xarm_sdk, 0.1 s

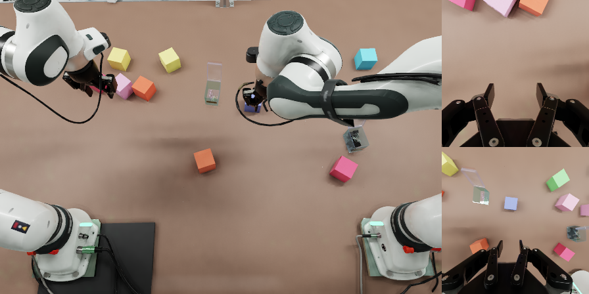R 339 -106 224, 0 0 -100, 1 -100 0, 45. L 380 391 241, 0 0 -100, -12 -99 0, 63. Camera -95 17 1036, 35 1 -94, 0 -100 -1
right.set_servo_cartesian([339.1, -106.0, 223.6, 179.9, -0.2, 0.5])
right.set_gripper_position(434)
left.set_servo_cartesian([379.8, 390.6, 241.2, -179.8, 0.2, -6.6])
left.set_gripper_position(603)

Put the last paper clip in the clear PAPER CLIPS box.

finish()
